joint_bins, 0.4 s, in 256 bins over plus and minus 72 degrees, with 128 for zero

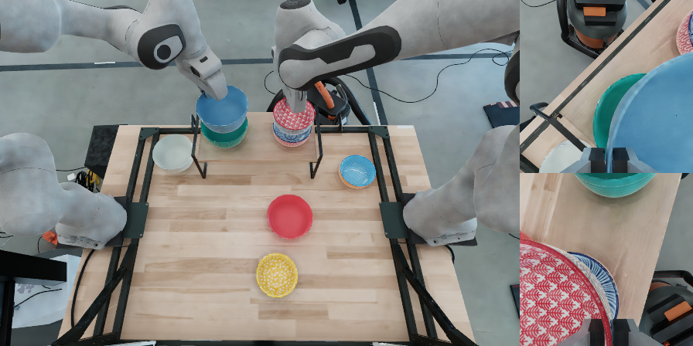R joints -19 12 -14 -119 9 125 -11, 317 -78 269, -11 -2 -99, 96 25 -11, 6. L joints 23 -7 17 -136 -8 130 49, 316 169 306, -9 -10 -99, -72 -68 13, 5. Camera -244 2 920, 43 1 -90, -1 -100 -2

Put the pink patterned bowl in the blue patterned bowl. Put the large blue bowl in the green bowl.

128 128 128 128 128 128 128 0 128 127 128 127 128 129 128 0
